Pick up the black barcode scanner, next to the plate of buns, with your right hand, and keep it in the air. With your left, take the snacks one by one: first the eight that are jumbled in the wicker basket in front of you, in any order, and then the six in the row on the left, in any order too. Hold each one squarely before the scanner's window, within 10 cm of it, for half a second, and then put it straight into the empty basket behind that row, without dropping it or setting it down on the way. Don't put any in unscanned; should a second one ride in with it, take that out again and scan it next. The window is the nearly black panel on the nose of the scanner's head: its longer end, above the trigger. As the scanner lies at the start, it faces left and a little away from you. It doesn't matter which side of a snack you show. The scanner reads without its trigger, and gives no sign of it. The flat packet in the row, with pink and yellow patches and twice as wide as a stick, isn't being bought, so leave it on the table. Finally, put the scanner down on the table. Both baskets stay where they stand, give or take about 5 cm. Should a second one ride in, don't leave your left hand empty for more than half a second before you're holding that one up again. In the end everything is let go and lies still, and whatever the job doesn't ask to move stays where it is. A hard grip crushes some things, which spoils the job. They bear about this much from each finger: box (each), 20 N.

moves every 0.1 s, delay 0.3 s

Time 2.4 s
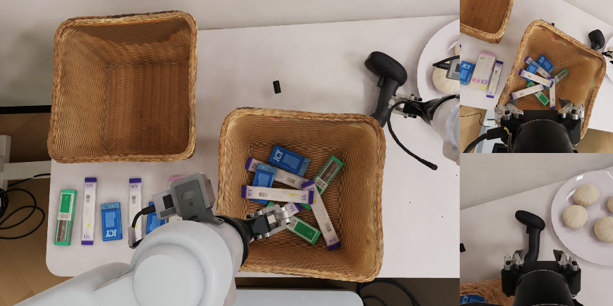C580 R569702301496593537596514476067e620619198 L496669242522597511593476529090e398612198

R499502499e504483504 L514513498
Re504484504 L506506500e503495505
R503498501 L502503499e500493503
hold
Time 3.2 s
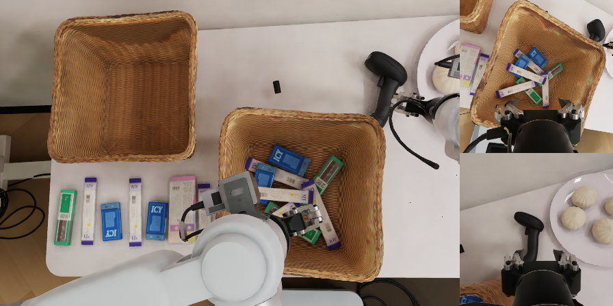C580 R570701302497593537596513476067e621614199 L507677242522597510593476529090e406613205

hold
hold
hold
R498505502
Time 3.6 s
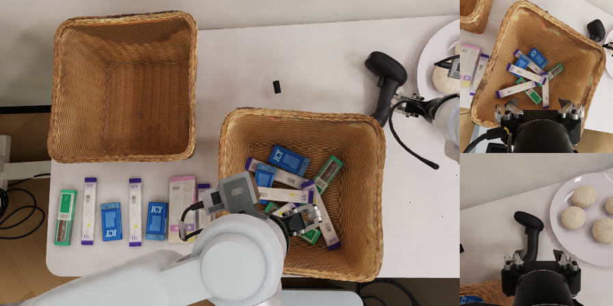C580 R570701302496593537596513476067e621613200 L507677242522597510593476529090e406613205

R496510505
R492522509
R488532511500499500500e481505514
R488538511e478505515
R493536513
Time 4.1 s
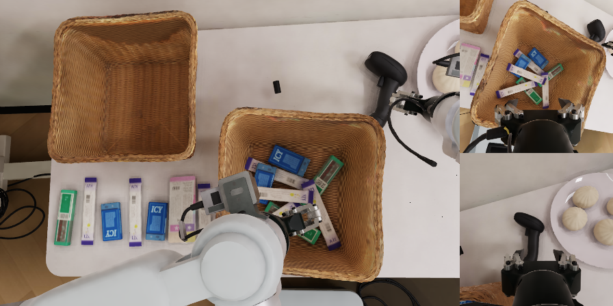C580 R569703303496593537596514475067e620614200 L507677242522597510593476529090e406613205

R495528512
R496526507
R497518503
R498511500
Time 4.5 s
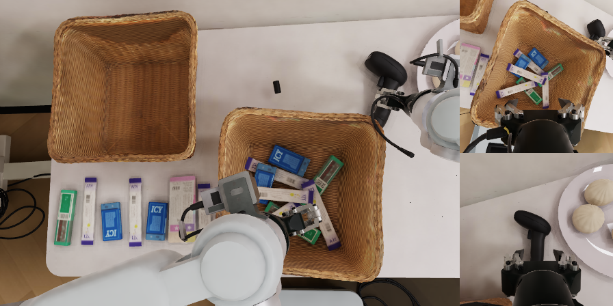C580 R566717309496592538596514476067e611617206 L507677242522597510593476529090e406613205

R498505500499499500460e497494505
R499503499499499500460e498493504
R500499501500500499460
R499499501501500500464
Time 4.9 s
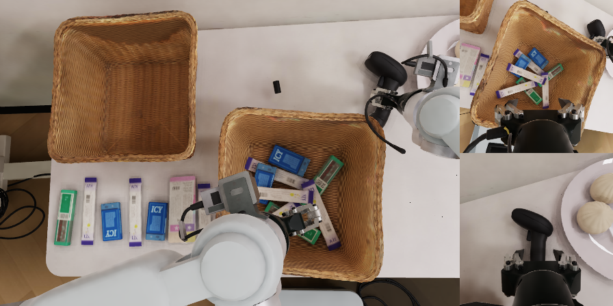C580 R565722311496592538596514476067e607619208 L507677242522597510593476529090e406613205

R498500501501500500466
R499500500500500500466
R500500500500500500466
hold
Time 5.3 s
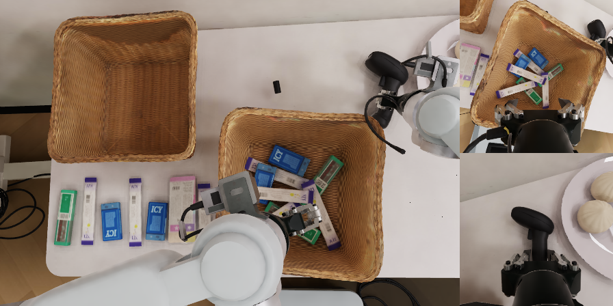C580 R565723311496593537596514476035e607617209 L507677242522597510593476529090e406613205

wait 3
R499496500 L500500500500500500460
R499491500 L500500500500500500460
R499477502 L500500500500500500460
R500465504 L500500500500500500479
R494454509502497502490 L500505502499496500491e500495502
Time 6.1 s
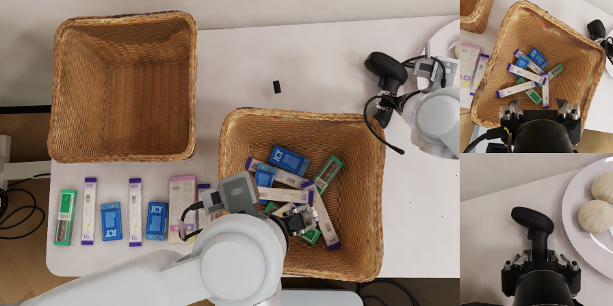C580 R565722310496593537596514476035e607617209 L507677242522597510593476529069e406613205

R490450512504495504490e512472502 L499510504497493499500e500498501
R483451516507491508490e514472500 L497518509495486499500
R478454518509486509490 L498524511494479498500
R473464514510483511490 L500526509493477497500
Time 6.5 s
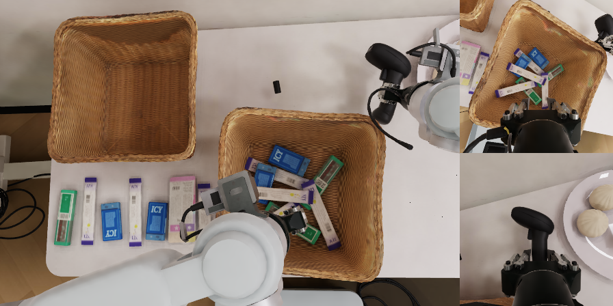C580 R562709311493592538597516479035e611612208 L507678243522597509591476533039e406613205

R467470511511482513490 L499524509492476497500
R465479506511481514490 L499523509492475496500e509530490
R463483504511481514490e499494502 L500522509492474496500e511534488
R464490503511482514490e493497506 L501524505490474496500
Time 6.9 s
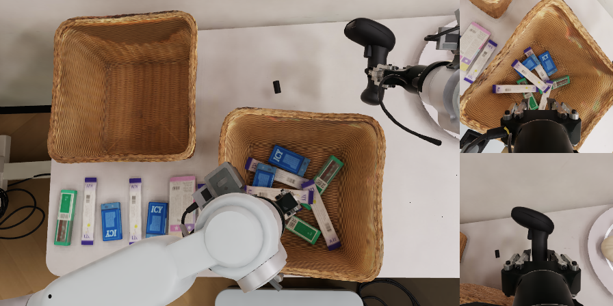C580 R552694317473585545595530500035e615605208 L507686247522597508579477557039e407616204

R462492503511481513490 L501524507491475497500
R457494502511481513490 L501526508492475497500e515533485
R453497502510481513490 L502528506492475496500e518539481
R453501501508483511490 L504531500492479496500
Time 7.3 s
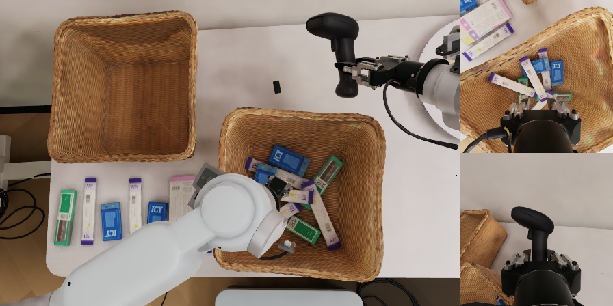C580 R532685319439565545579549537035e614605208 L507695252525597506546483587039e411628200

R453502503508486509490 L503531501494484498500
R464503502505491506490 L503523500497491499500e515523486
R474504501503495504490 L503516499498496499500e514521487
R488502501502498502490 L504508496
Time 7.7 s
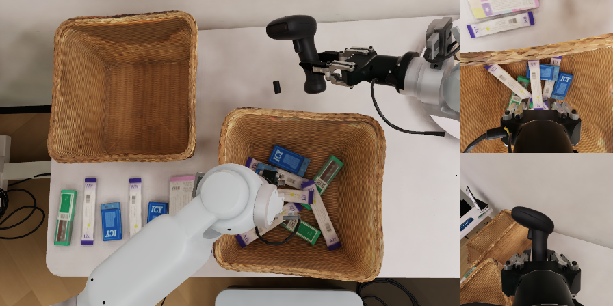C580 R514681320418545534556553563035e601610214 L507706256527596505514491599039e417640195

R497502501 L502502498
hold
hold
hold
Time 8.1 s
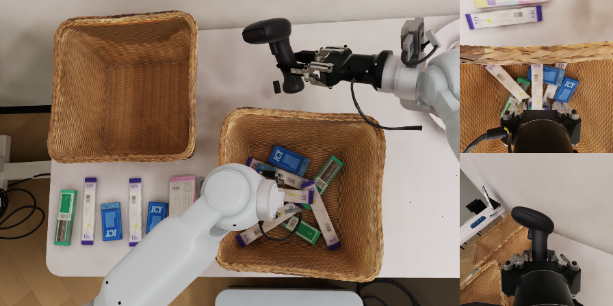C580 R505682320413540530548553569035e590614217 L508712256528596504508493599039e421645191

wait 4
L499504500
L499507500
L498507500
L499506500501500501500
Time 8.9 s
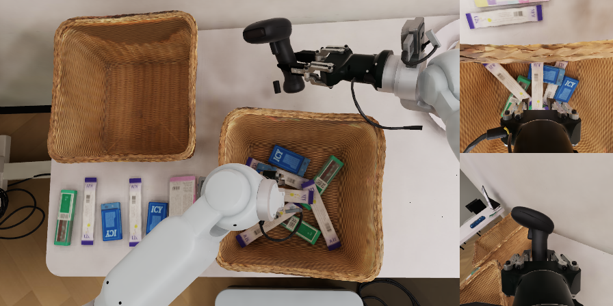C580 R506683320413540530549553569035e590615217 L508712256528596504508493599039e421646191

L498507501e505507495
L499507500e506508495
L500507499
L499507501
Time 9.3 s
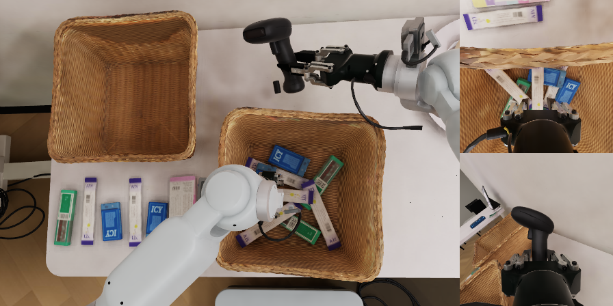C580 R506682320413540530549553569035e590615217 L507714256527596505508493599039e421647190

L500506501
L500507501
L501507501
L500506500
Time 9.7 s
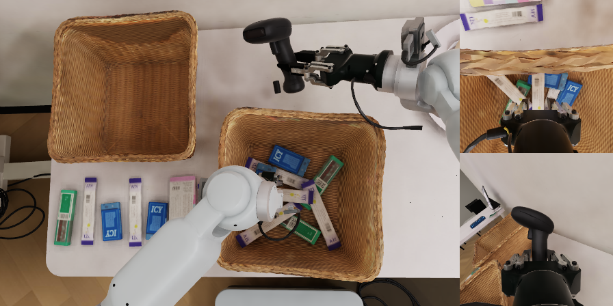C580 R506682320413540530549553569035e590615217 L507717256527596504508493599039e423649188

L500503500500500500495
L500501501500500500495
L500501501500500500492
L500500501500500500492
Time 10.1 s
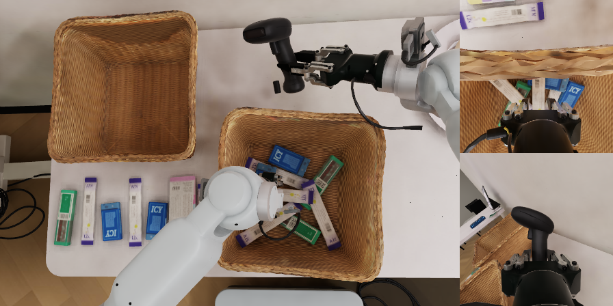C580 R506682320413540530549553569035e590615217 L507719256527596504508493599038e423649188

L500500501500500500492
L500500501500500500492
L501500501500500500492
L501500501500500500495
